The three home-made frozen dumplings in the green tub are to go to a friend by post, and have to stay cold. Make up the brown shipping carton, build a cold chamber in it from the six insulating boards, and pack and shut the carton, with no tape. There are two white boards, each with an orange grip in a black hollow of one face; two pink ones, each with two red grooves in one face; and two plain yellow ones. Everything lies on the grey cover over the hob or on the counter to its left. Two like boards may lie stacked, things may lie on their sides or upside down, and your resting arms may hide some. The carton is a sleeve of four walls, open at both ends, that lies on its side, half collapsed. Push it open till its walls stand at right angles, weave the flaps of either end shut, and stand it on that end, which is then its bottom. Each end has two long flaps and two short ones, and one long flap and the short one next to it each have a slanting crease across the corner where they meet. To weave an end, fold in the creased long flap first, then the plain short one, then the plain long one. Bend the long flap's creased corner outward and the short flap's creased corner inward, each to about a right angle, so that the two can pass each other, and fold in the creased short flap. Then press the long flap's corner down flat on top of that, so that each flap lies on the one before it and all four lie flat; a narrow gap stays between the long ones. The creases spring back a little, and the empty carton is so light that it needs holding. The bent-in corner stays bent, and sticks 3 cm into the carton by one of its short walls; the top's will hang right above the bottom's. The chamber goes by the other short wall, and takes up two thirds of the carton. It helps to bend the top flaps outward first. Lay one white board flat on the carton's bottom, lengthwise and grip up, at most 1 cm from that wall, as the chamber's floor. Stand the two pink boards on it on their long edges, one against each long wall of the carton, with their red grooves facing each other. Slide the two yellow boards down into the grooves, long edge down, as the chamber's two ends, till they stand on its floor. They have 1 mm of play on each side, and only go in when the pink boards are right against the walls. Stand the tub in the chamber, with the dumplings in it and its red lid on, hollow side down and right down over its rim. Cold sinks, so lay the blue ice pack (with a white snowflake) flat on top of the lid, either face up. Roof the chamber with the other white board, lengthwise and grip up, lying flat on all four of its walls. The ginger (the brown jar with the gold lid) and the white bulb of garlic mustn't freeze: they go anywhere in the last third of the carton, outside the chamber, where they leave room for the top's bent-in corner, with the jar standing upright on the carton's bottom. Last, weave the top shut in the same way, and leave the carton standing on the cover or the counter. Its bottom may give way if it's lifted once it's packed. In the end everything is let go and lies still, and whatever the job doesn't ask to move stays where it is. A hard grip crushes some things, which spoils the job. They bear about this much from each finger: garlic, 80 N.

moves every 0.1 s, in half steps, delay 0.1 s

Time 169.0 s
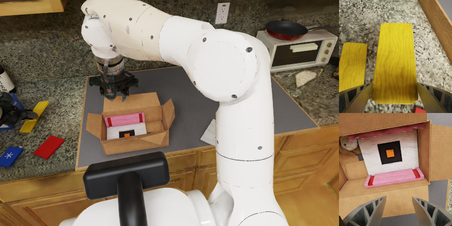C544 R455620393491597524400492496035e524546326 L358660409522574563597477494051e373591292

R495474503513506503500 L542474495501504485490
R495468507516512507500 L556468492500504482490
R494460509520512508500 L564460495501506477490
R497474505513506505500 L542472497501504485490
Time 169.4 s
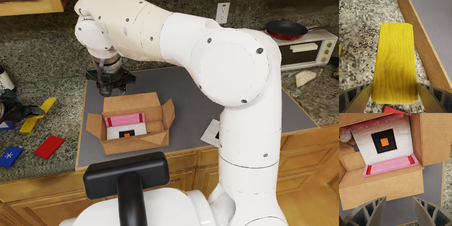C544 R454614394489593535401488502035e525543320 L368654408533571563593465491051e372590289

R497474507513506505500 L542474495501504485490
R496468509518512507500 L556466492500504482490
R494460509520512508500 L566460492501506477490
R495474505513506503500 L542472495503504485490
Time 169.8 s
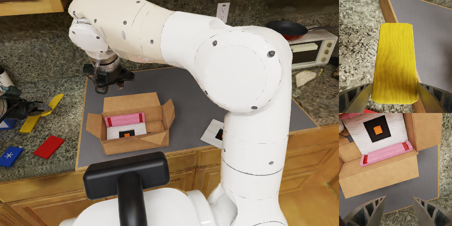C544 R453608396488588546402482508035e526540315 L379648407543566561588454488051e372590287

R497476505513506503500 L542474493501504485490
R493470508518510507500 L556466492500504482490
R491462508522512508500 L566458494502506479490
R495476503515508503500 L542474495501504485490
